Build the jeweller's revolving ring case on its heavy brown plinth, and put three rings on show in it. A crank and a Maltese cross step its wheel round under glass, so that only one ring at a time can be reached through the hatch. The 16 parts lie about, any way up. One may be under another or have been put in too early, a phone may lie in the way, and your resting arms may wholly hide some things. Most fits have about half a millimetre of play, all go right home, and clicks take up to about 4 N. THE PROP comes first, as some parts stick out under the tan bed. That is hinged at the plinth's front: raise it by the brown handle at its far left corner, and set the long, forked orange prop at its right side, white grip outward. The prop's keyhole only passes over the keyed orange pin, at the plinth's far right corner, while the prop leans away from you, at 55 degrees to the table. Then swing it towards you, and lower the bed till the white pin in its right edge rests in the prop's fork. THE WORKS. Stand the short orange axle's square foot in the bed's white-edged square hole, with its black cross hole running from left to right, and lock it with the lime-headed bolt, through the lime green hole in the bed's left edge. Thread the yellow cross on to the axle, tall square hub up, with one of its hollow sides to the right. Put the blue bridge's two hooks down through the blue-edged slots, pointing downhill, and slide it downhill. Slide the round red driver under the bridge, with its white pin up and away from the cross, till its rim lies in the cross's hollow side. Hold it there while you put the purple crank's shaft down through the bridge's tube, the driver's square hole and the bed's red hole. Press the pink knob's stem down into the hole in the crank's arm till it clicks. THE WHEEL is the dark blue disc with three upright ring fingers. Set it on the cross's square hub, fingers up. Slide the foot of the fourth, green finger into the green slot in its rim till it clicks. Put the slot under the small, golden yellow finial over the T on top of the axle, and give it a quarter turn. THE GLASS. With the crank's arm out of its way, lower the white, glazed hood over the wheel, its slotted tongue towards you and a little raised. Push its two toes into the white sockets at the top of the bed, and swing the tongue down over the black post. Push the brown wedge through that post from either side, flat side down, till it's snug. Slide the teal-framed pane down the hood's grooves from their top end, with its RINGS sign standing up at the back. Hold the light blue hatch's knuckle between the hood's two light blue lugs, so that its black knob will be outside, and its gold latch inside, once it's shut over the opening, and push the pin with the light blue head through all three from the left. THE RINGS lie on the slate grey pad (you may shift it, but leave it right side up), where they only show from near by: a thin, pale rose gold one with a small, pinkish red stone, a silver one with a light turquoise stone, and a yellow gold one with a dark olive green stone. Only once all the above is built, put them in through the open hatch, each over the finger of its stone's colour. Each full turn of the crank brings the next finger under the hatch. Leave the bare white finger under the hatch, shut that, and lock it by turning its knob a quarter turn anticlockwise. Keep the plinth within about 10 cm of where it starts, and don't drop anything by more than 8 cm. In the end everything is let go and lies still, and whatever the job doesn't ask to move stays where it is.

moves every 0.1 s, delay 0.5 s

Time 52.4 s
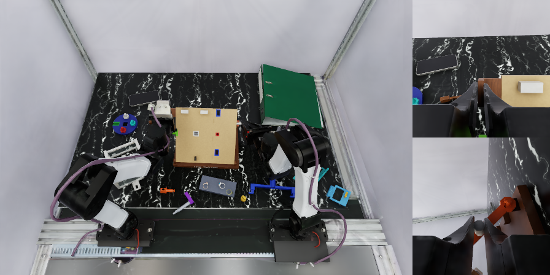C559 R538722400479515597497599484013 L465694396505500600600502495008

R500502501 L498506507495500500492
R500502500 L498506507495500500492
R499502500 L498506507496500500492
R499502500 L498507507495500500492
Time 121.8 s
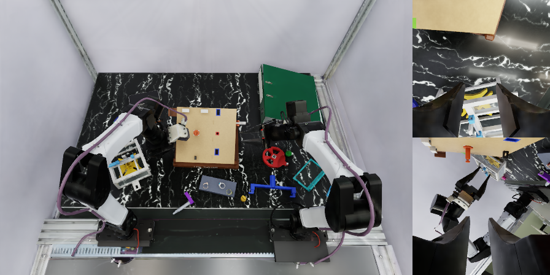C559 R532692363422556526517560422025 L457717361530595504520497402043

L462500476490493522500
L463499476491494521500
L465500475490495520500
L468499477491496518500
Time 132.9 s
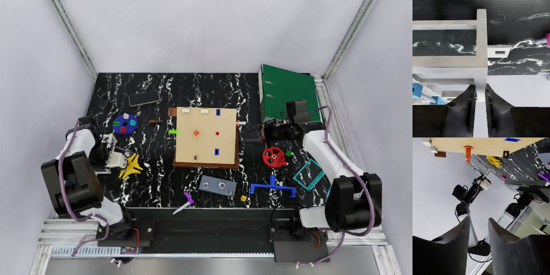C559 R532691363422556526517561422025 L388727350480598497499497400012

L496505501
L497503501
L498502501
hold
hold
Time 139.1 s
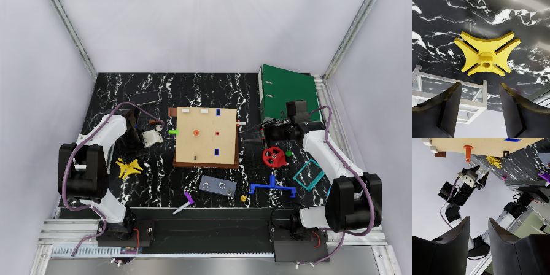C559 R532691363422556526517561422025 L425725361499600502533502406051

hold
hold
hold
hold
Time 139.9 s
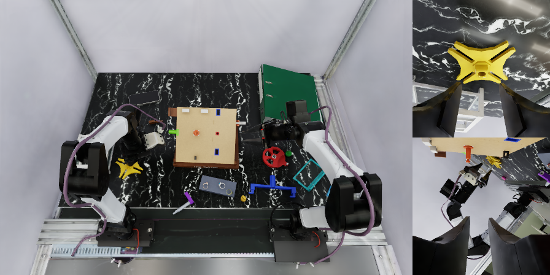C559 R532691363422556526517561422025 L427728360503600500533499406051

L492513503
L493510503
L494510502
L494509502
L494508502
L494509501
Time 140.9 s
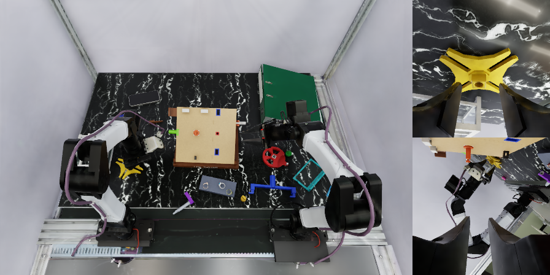C559 R532691363422556526517561422025 L425735358503600499535498406051

L495505501
L495503501
L496502501
L497501501
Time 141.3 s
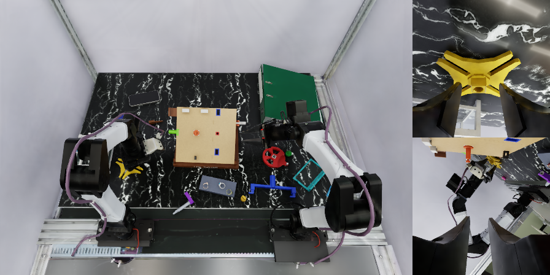C559 R532691363422556526517561422025 L424737358503600499535498406051

L497502500
L497501500
L497501500
L498501500
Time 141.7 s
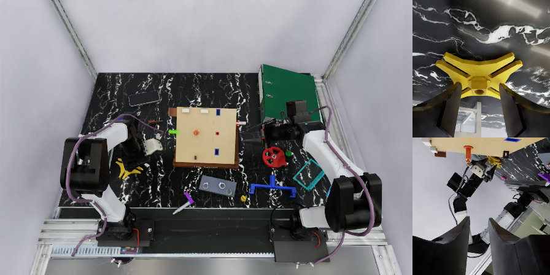C559 R532691363422556526517561422025 L424738358503600500535499406051

hold
hold
hold
hold
L500500500500500500460
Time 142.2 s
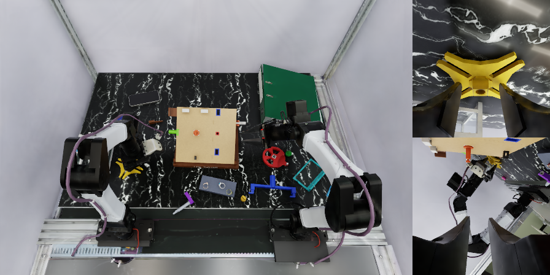C559 R532691363422556526517561422025 L423738358503600500534499406051

L500500500500500500460
L500500500500500500460
L500500500500500500471
L500500500500500500471
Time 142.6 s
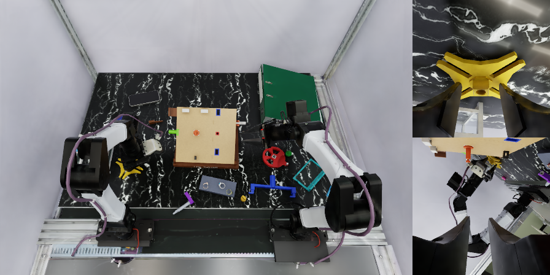C559 R532691363422556526517561422025 L423738358503600499534499406051

L500500500500500500471
L500495500
L500490500
L500478500
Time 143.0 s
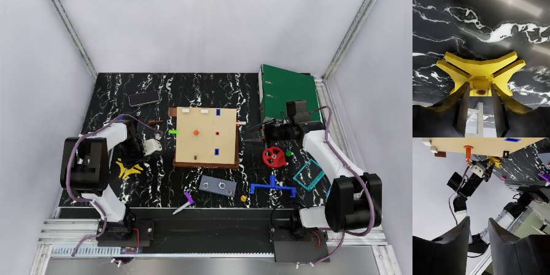C559 R532691363422556526517561422025 L423738358503600499534499406029

L500466500
L500466501
L500471504
L500481501
L500487500
L500488502
L500488503
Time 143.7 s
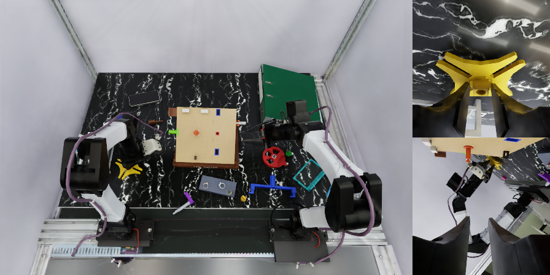C559 R532691363422556526517561422025 L423736358503600497534497406029

L501488504
L501491504
L500495503
hold
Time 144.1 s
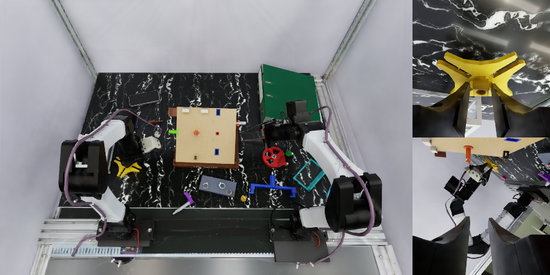C559 R532691363422556526517561422025 L423733358503600497534497406029

hold
hold
hold
L501507501
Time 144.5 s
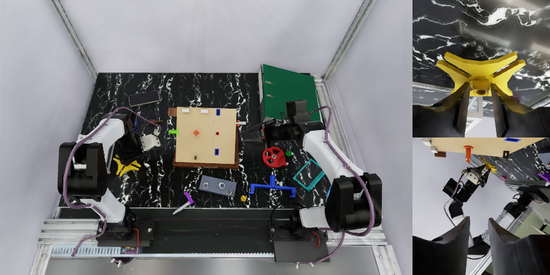C559 R532691363422556526517561422025 L423730358503600499534499406029

L501513501
L501513501
L501518500
L501522497
L501524495
L501521495
L501519497
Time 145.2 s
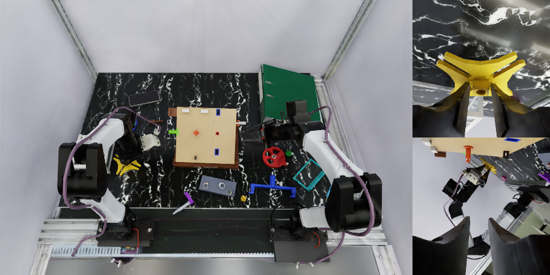C559 R532691363422556526517561422025 L423730359503600500534499406029

L501519497
L500518496
L500518495
L500516495
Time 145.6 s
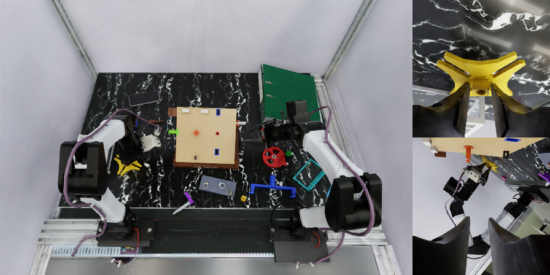C559 R532691363422556526517561422025 L423732359503600501534500406029

L500515495
L500514494
L500513494
L500512493
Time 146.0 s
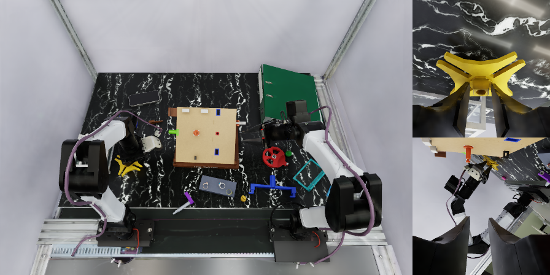C559 R532691363422556526517561422025 L423734360503600501534500406029

L500512493497500500514
L500510493497500500507
L500506497499500500506
L501502500
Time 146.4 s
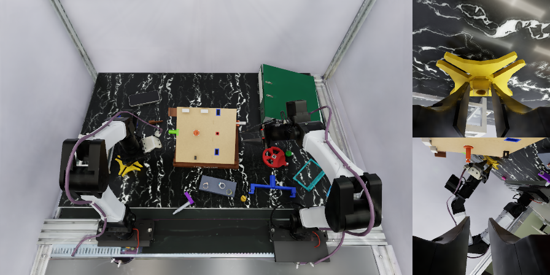C559 R532691363422556526517561422025 L423735360503600502534501406029

hold
hold
hold
L500498500
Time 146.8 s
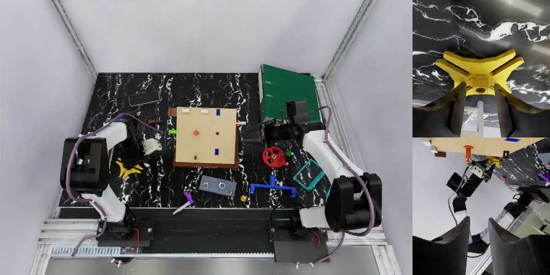C559 R532691363422556526517561422025 L423738359503600499534498406037

L500497500
L500497500
L500497500
L500497500
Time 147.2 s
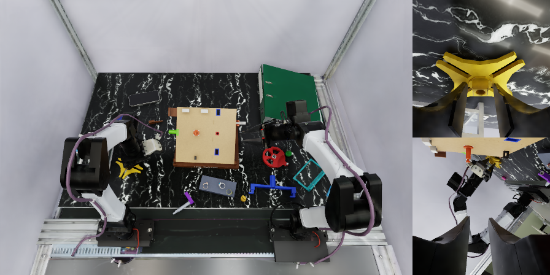C559 R532691363422556526517561422025 L423738359503600500534499406036

L500497500
L500497500
L500497500
L500497500
L500497500
L500497501
L501497502
L500497502
L500497502
L500497503
L500498503
L500499503
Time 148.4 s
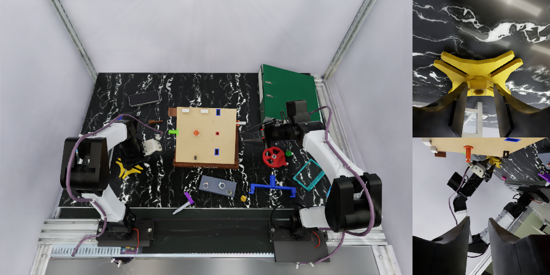C559 R532691363422556526517561422025 L423738358503600499534498406036

hold
hold
hold
L500500501500500500464
L500500500500500500464
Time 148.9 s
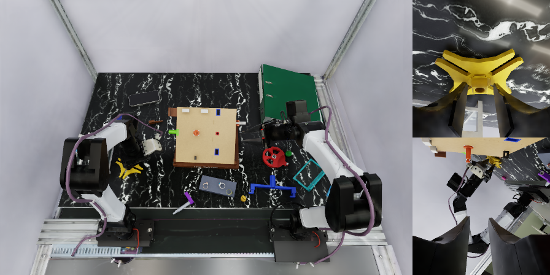C559 R532691363422556526517561422025 L423738358503600499534498406036

L500500500500500500476
L500501500500500500481
L500501500500500500481
L500501500500500500481
L500496499
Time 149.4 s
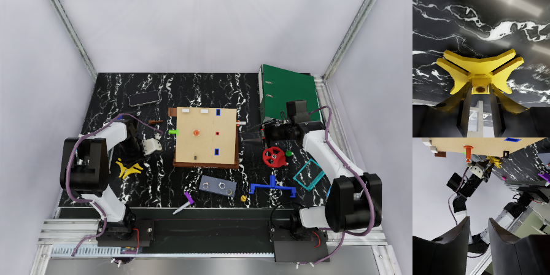C559 R532691363422556526517561422025 L423738359503600500534499406022

L500491499
L500479499
L500467500
L500471499
L500482496
L500495491496500500490
L500501491496500500490
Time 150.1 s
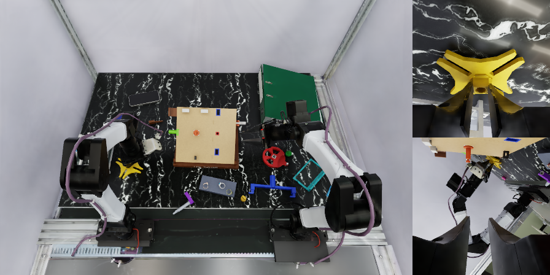C559 R532691363422556526517561422025 L423737359503600500534499406020

L500501494
L500501496
L500501496
L500501497
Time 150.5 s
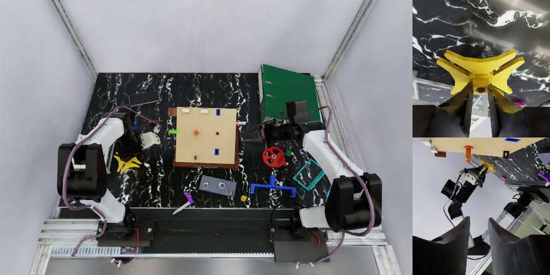C559 R532691363422556526517561422025 L423729360503600503534502406020

L500501498
hold
hold
hold
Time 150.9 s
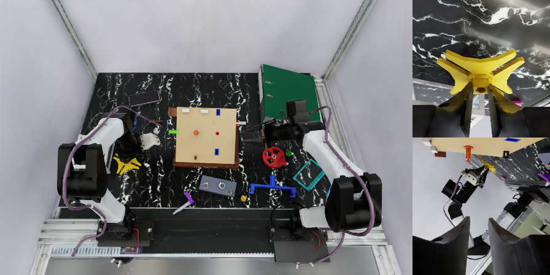C559 R532691363422556526517561422025 L423729359503600501534500406020

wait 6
R499483511504498499500 L511485509503503503490
R499466521508497497500 L522469520506507505490
R499452533513495495500 L536456528510509508490
R500449537516493493500 L543448535514510510490
R501464533513493492500 L540455527514507510490
R503479529511494491500 L535464518512505509490
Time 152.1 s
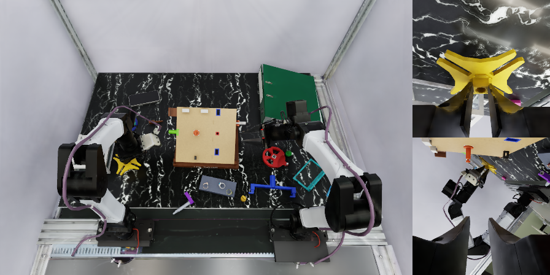C559 R532691363422556526517561422025 L423729359503600500534499406020

R504489525509495490500 L530470515511503508490
R504493525510495490500 L530473514512502507490
R504493527512495490500 L534474516514502506490
R504495528512495491500 L537477516514503506490
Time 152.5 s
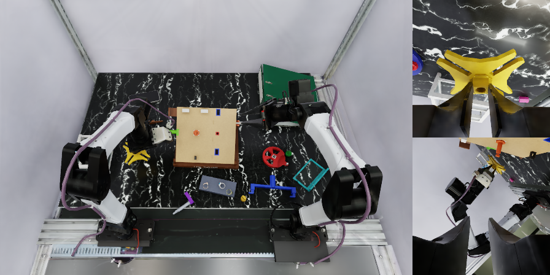C559 R530675375421553532522572434025 L436718366499600509520509403020

R504501528512495491500 L540479514514503505490
R505505529513495490500 L541481514515502503490
R505507529513496490500 L541482513515502502490
R505511527513496491500 L542484512516502501490
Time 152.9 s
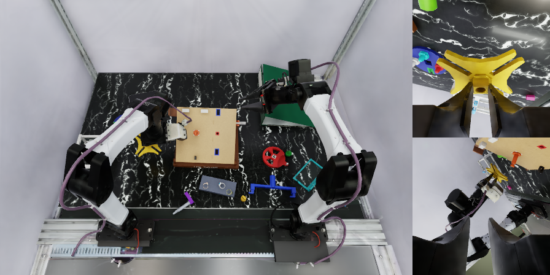C559 R530668384423554533531578445025 L448710369496598518511519402020

R505513525512496491500 L545484514517502500490
R505515523512497492500 L547485515518502498490
R505513522511497493500 L549486515518502496490
R504511518510498494500 L546487515518501495490
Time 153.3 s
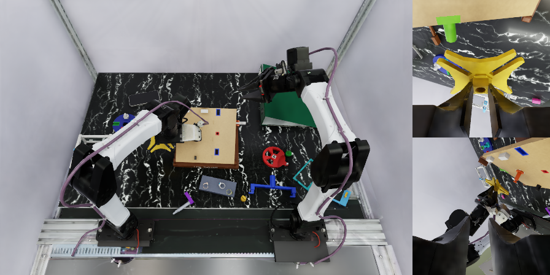C559 R530667393424554536538582457025 L461706369495596528502528404020

R504508516509499496500 L543488515517500495490
R504505513508500497500 L532490516514498495490
R503503511507500497500 L528491517513498495490
R503503508505501498500 L525492517512498495490
